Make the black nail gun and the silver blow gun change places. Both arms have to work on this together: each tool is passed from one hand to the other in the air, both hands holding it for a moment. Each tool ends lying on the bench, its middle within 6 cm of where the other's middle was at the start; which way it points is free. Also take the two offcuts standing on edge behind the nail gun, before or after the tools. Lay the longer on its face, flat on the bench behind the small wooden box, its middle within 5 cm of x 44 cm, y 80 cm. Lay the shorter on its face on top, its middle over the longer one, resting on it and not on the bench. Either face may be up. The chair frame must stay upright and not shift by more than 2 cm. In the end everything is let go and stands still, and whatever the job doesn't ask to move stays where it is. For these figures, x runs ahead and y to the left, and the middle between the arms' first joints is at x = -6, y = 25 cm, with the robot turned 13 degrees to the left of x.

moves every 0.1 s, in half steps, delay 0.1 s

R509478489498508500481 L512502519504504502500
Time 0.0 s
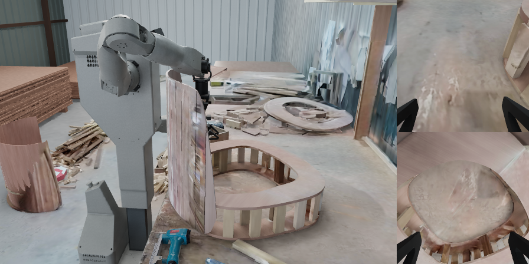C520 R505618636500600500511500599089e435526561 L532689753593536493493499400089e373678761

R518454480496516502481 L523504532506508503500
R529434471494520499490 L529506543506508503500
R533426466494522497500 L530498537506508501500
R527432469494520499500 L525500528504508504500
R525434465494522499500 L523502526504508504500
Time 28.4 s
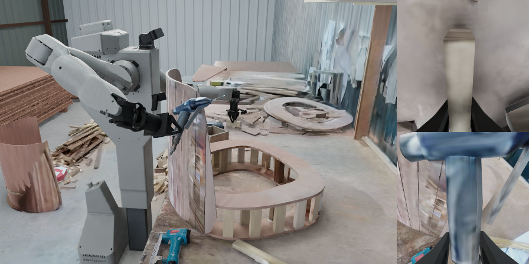C520 R484598524565546561575471441031e367543556 L566706876499600499435499424020e471639827

L499428508
L499436508e479472534
L498464502e486480524
L495486507
L498496504
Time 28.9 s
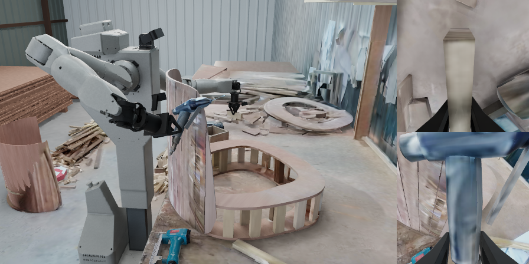C520 R484598524565546561575471441031e367543556 L567692878501600500435501424020e468635832

L500502496
L500502496
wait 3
R499478512502498498490 L510508479504502500490
R501454524502496496490 L522512459508506497490
R503432532499496494490 L527514447510508497490
R506424534499496492490 L526516445508508497490
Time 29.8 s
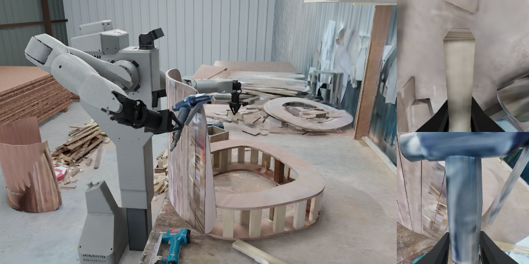C520 R485592528564544563576470443031e366542558 L570694872502600504433504426020e467636831

R501432532499496494490 L522514458508506497490
R504438536500496496490 L520508462508506495490e496504500
R506436540500496496490 L520508460508506495490e494502503
R506432542500494496490 L518504462508506497490
R503454526 L512500477506504497490
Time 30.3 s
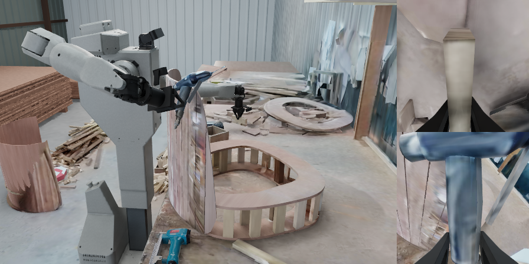C520 R486576537563542565577467446031e363537561 L575697861504599510430510430020e467639830

R505460528500498498490 L513500474506504495490
R510454539500498498490 L517504466506506495490
R513442551498494496490 L516508458508506497490
R510452533 L513506467506504497490
R507462531 L514506462506506495490
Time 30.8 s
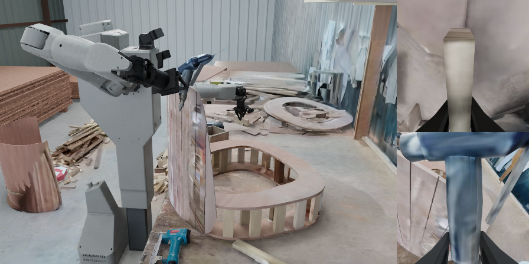C520 R489565546562541567579465449031e361534563 L578697855508599515428516432020e467641829

R512460541500498500490 L514508460508506495490
R513456551 L516506458508506495490
R518454554500494498490 L518506446507508493490
R516466553498496500490 L521508433509510491490
R520468560500494500490 L518510426511512491490
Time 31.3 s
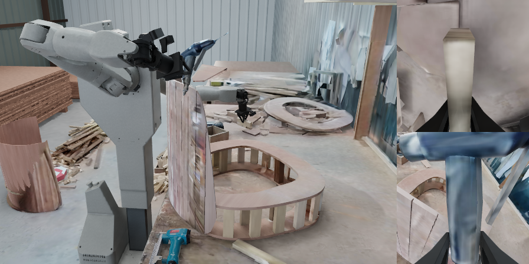C520 R492554558560541569580463452031e361531566 L583698843515596522426526438020e466645825

R521470564 L516512424511512491490
R521474562500496500490e509476511 L516508426511512489490e491538469
R521478562498494500490 L515506428509512487490e490542465
R521482564 L510512421507512487490
R523486564500496502490 L506514419507514487490
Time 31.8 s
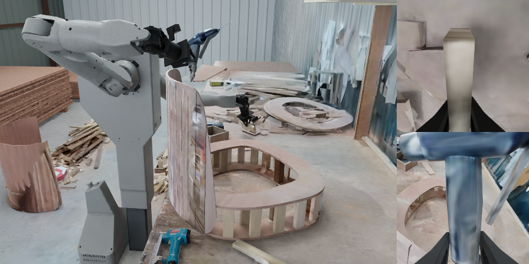C520 R497547572557541571581462456031e362527567 L587700828525592529423537447020e464652820

R518492556502494502490 L502510425508516483490
R517494546 L498510426506518481490e465546470
R513498529 L488514427506520481490e452552467
R510500521 L484516423504522479490
R508502517500498500490 L471520419502526480490
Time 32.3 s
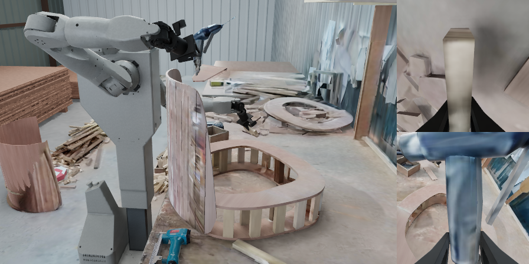C520 R500545584555541573583463458031e364525568 L588700811544584530425553461020e457661814

R508500515 L464520429502526478490
R505500510 L472514461499516488490e446532484
R505500508 L473512469501512492490e454528483
R505500510 L479506468503512488490
R505498512 L480500460501514486490
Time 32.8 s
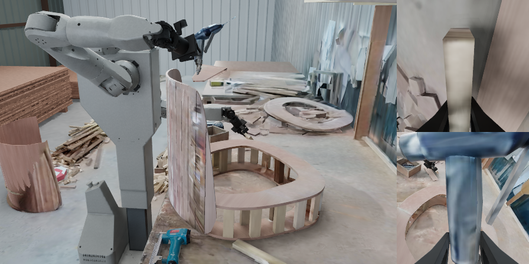C520 R501544587555541573583462459031e365524568 L581704797561576523428565476020e443668811

R505500508 L483504472499510492490
R505502506502498502490 L484514486502506496490
R505502506 L491514489502504496490
R505500506 L493514489500504496490e482514486
R504500504 L495510486500504496490e484514484
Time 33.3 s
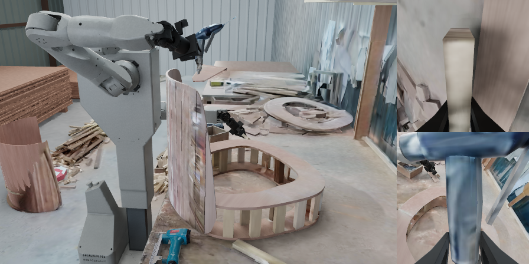C520 R502545589553541574584464460031e366524568 L578706793566573520430569481020e437671810

R504498504 L495510488
R504498504 L493512489502504498490
R504500504 L495508492502504496490
R504502504 L497506492
R502502504 L497504494500502498540
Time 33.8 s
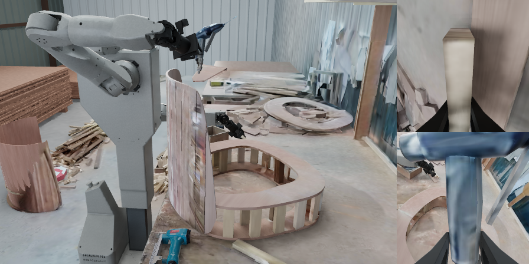C520 R502544589554541574584463459031e366524568 L576709791568571519431570482020e435672808

L500500498500502498540
L500500498500502500540
L500500498500502500519
L500500498500502500505
hold
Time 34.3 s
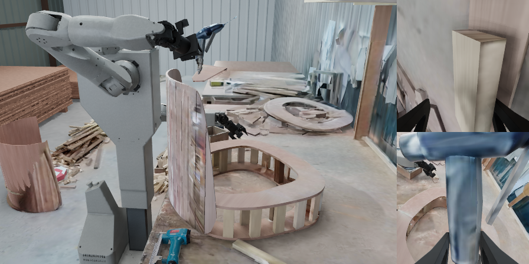C520 R502544589554541574584464459031e366524568 L577709791568571519432571482064e434673808

hold
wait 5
R508498523500498500490 L477488492
R515496547500496500490 L454478485498502498500
R518498560502494500490 L455460473488510499500
R516504557502494500490 L467452473480514500500
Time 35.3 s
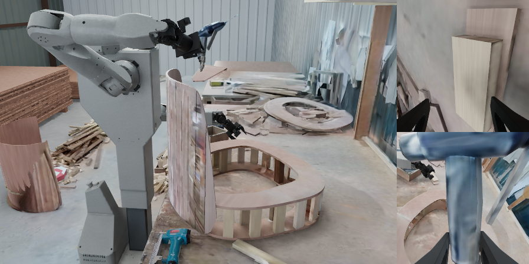C520 R505543597552540575584463461031e368523567 L571704786570570513432571482064e430672809

R515506543502494500490 L482452478482514498500
R515504545502494500490 L488448477482516498486
R517502550504494500490 L487442467478520498486
R512504541 L492452477482516498492
R511508543504494502490 L488456479484516500500
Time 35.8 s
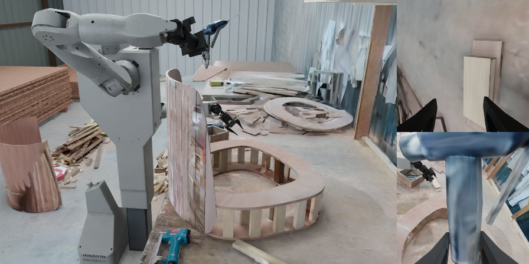C520 R508543609549538578586463464031e373522566 L568689780572568490431570480049e426671813

R515506551504494500490 L485450469480520502500
R515502543 L489460475484516502500
R511510543502494502490 L494448479484518498500
R515508549504494502490 L489442471480522500500
R515506543504496500490 L490452479484518500500
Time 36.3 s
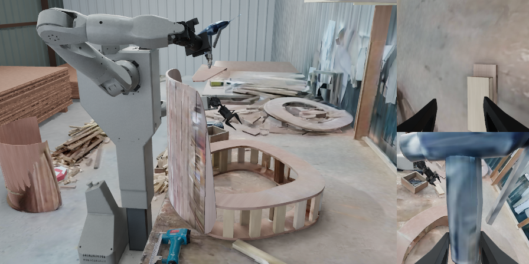C520 R512543620546535581587463466031e379521564 L564680772567566466426565481049e425669815

R513512543504494500490 L492446481486518499500
R515510549504492500490 L485442473482522502500
R515506543506494499490 L490448477484518500500
R512512541506494499490 L494440479486518497500
R513512547506492499490 L487438471482522500500
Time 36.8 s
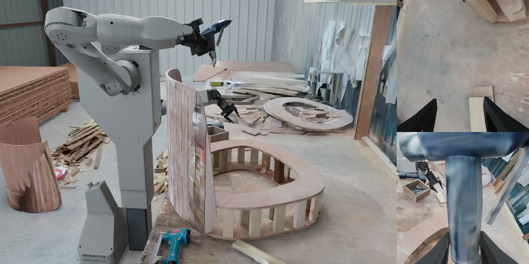C520 R515545631543533584588465469031e387520563 L560668766559561447423562485049e427668816

R511506543504492498490 L492444477486518499500
R512510541506494499490 L494438481486518499500e525488511
R515512547506494499490 L487434473484522500500e529488511
R513508545506492497490 L490440479486520499500
R513514543506492499490e541508490 L492440481486518499500
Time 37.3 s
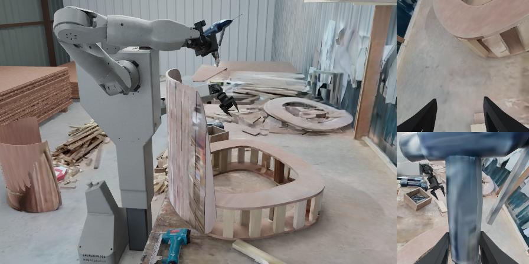C520 R518545643538528588589464473031e395520561 L557654759547552429420560491049e433667817

R515514545508492499490e545508489 L487434473482522502500
R512512541508494499490 L490438477484518500500
R512516541506492499490 L494436479484518500500
R513514545508492499490 L487434473482520502500
R511508545508492497490 L491436475484518502500
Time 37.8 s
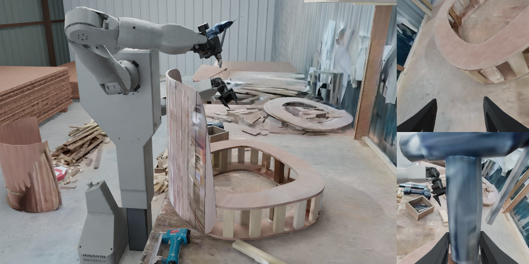C520 R521547653533522592590464476031e404520561 L553640753533543416418557497049e439666817

R514516541506492499490 L491436473484518500500
R513516545508490499490 L487434469480520502500
R513512543508492499490 L489438471482518502500
R516516539508492499490 L491436471482518504500e538488498
R515514545510490497490 L489432469480520504500e538484502
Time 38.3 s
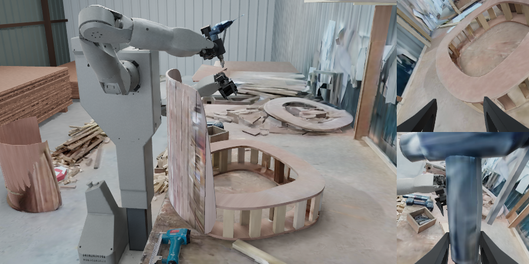C520 R524549666526515595591464481031e417518562 L548623745516527405417556502049e449665813

R515510545510492497490 L489436471482518504500
R514516539508492499490 L491434475484516504500
R514512537508492497490 L489432471480516504500
R514508537510492497490 L488432467480518504500e537488492
R511510525506494499490e539508504 L486434465480518504500e536484496
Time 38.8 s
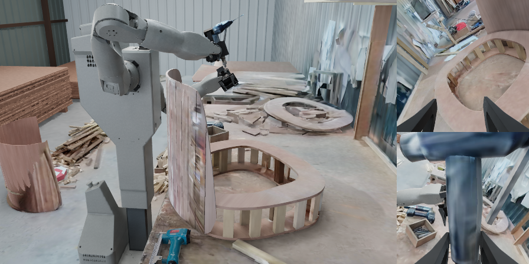C520 R526551677519506598592463485031e428518565 L544607737499511401416553506049e458663811

R508510515504496500490 L489432469483516506500
R507506511504498498490 L491426473480514504500
R507502509 L489426469478514504500
R505498510504496498490 L486432463479516506500e537496472
R503500510 L486432463479516508500e537494474
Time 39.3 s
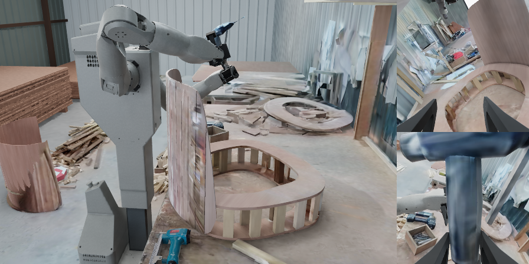C520 R527553681516503599592464486031e434519566 L541591729485493401414550509049e466662806

R505498506 L494454479488510503500
R504504504502498498490e511514493 L494450481488506503500
R503500506e513518493 L491440471483510506500
R505502506 L486430465479514508500
R506504501502500500490 L489450473486510503500
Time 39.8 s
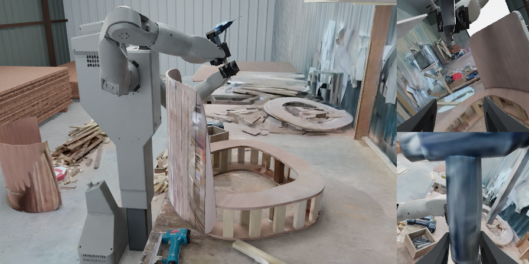C520 R528552683514501599592462487031e437520566 L539580723479481404412547510049e472661800

R504502504 L489450475486508505500
R503498508504496498490 L489442469485510508500
R505498510e517516494 L484432463481512508500
R503502506e513518493 L485448471486510503500
R504506502502498500490 L485452475486508503500
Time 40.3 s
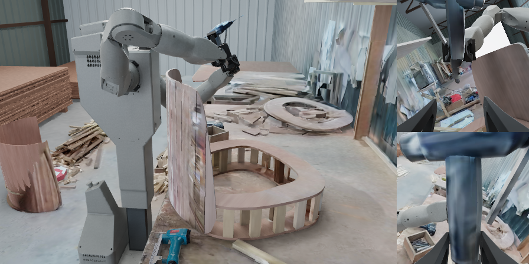C520 R528552686512499599592462489031e440522566 L536565715472465411411544511049e479662788

R504502502 L489452475487506507500
R504500504504498498490 L489450473487506507500
R503498506 L487458475488508505500
R504500504e509516493 L492472485492506503500
Re507518489 L495478488494504503500
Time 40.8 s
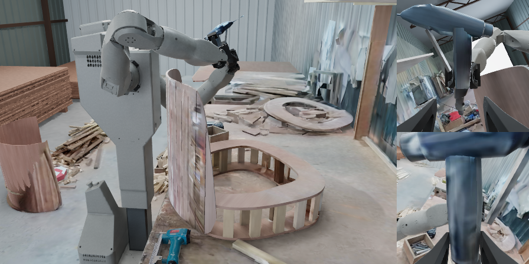C520 R529553687511498599592462489031e442524566 L534557710470456416409540511049e482663780

L495480488
R503502494 L495480490496502502500
R502500496 L495480490496504500500
L495484490496504502500
L495486490496502502500
